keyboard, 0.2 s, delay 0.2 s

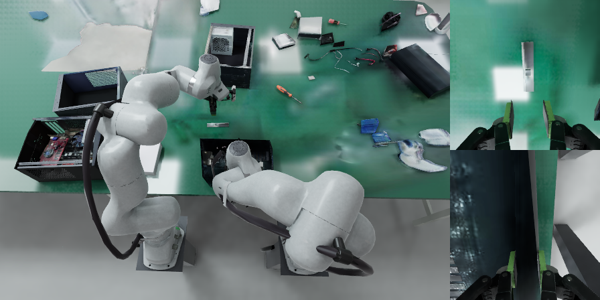R 40 1138 426, 1 100 1, 0 1 -100, 29. L -70 1073 791, 1 100 0, 2 0 -100, 43. Camera 1211, -1 89 46, 100 1 0

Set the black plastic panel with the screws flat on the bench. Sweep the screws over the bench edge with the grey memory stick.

R> d1 f2 w12 x29
